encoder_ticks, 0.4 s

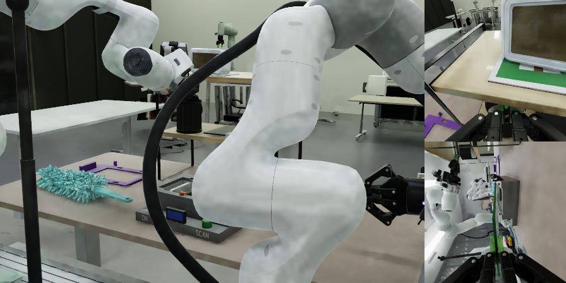R joints 13 27 -58 -130 58 57 -74, 354 -445 128, -2 100 -10, 1 -10 -100, 5. L joints 34 -20 -67 -128 83 148 -114, 577 112 288, 93 19 -32, 20 -98 0, 10. Camera -639 -652 458, 85 47 -22, 49 -87 0
2198,2351,1389,565,2704,2693,1205,5,2438,1825,1291,592,2989,3735,754,10

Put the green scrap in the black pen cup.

2198,2351,1389,565,2704,2693,1205,0,2466,1850,1265,605,3016,3724,743,0
